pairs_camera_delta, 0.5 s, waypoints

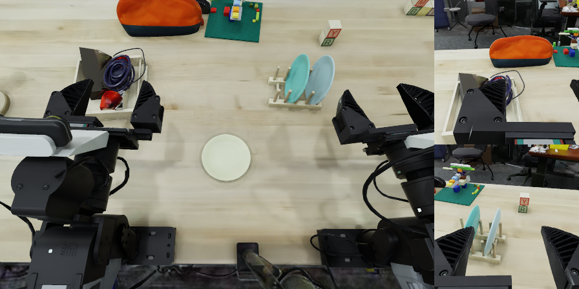R 283 -95 411, -11 -90 43, 99 -12 1, 92. L -180 -104 410, 3 -92 39, 100 4 1, 91. Camera 530, -1 -36 -93

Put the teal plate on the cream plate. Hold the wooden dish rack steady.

R: position x=-24 y=-15 z=-3 rotation rx=-13.5 ry=+5.4 rz=+6.4 grip=-18 | L: position x=+57 y=-24 z=+0 rotation rx=-1.9 ry=+4.6 rz=+15.1 grip=-18
